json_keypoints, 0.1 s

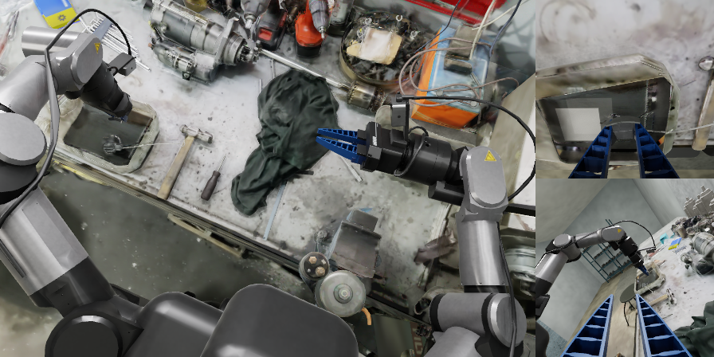R 446 27 285, -15 99 2, 78 13 -61, 28. L 375 515 90, 1 1 -100, 1 -100 -1, 25. Camera 141 10 996, 25 11 -96, 40 -92 0
{"right": {"points": [464.2, -91.6, 283.1, 427.0, 23.7, 299.9, 464.4, 30.1, 270.9]}, "left": {"points": [374.1, 514.1, 209.6, 374.9, 492.4, 89.4, 374.7, 537.7, 89.8]}}

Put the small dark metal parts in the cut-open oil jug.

{"right": {"points": [464.1, -91.6, 283.1, 426.9, 23.7, 299.9, 464.4, 30.1, 270.9]}, "left": {"points": [374.0, 513.4, 195.2, 374.9, 504.1, 75.2, 374.8, 524.1, 75.3]}}
